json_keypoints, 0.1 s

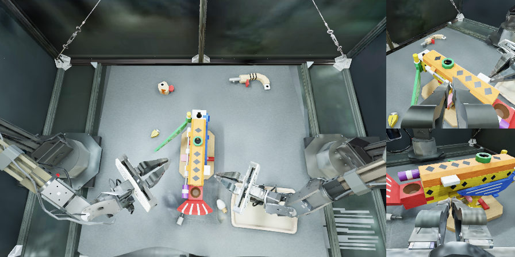R -63 -43 128, 38 84 -37, 91 -41 2, 0. L -40 105 226, 57 -71 -40, -77 -64 2, 0. Camera -146 29 828, 32 1 -95, 1 -100 0
{"right": {"points": [-109.3, -144.4, 173.1, -72.4, -39.0, 128.1, -54.1, -47.1, 128.5]}, "left": {"points": [-109.0, 189.9, 274.3, -47.8, 98.2, 225.9, -32.4, 110.9, 225.4]}}

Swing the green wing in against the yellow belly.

{"right": {"points": [-109.3, -144.4, 173.1, -72.4, -38.9, 128.1, -54.2, -47.1, 128.5]}, "left": {"points": [-78.1, 205.6, 260.8, -16.5, 116.1, 208.9, -1.2, 129.0, 208.7]}}
